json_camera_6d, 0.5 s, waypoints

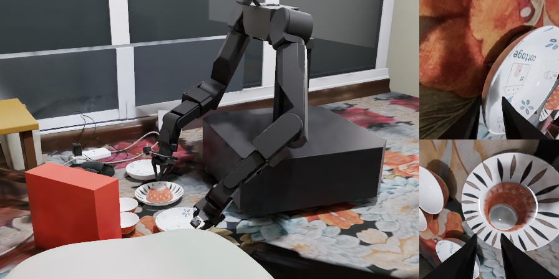R -195 149 1905, -21 98 5, 48 5 88, 33. L -37 305 1674, -44 71 55, -73 -64 24, 29. Base. Camera 895, 0 -94 -34
{"right": {"position": [-0.195, 0.149, 1.905], "rotation": [-0.851, -0.212, 0.480, 0.480, 0.055, 0.876], "gripper": 0.033}, "left": {"position": [-0.037, 0.305, 1.674], "rotation": [-0.526, 0.294, -0.798, -0.728, -0.640, 0.245], "gripper": 0.029}, "base": [0.000, 0.000, 0.000]}

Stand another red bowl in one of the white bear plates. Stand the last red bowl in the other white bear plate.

{"right": {"position": [-0.185, 0.154, 1.910], "rotation": [-0.809, -0.206, 0.551, 0.541, 0.108, 0.834], "gripper": 0.034}, "left": {"position": [-0.016, 0.262, 1.646], "rotation": [-0.528, 0.296, -0.796, -0.734, -0.631, 0.252], "gripper": 0.030}, "base": [0.000, 0.000, -0.001]}
